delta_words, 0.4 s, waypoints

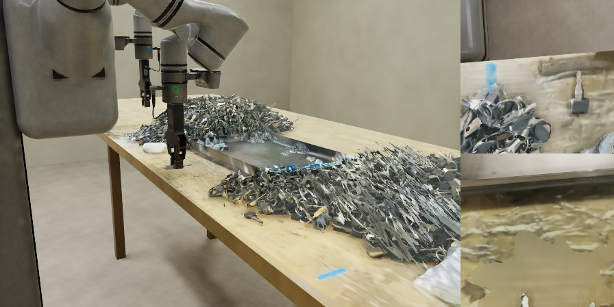R -123 268 976, 0 100 0, 47 0 -88, 20. L -276 191 1434, 0 100 0, -40 0 92, 31. Camera 298, 0 25 97, 100 0 0

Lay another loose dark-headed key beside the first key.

R down 16 away 1 cw 1 close 6 L right 0 tipaway 0 open 1
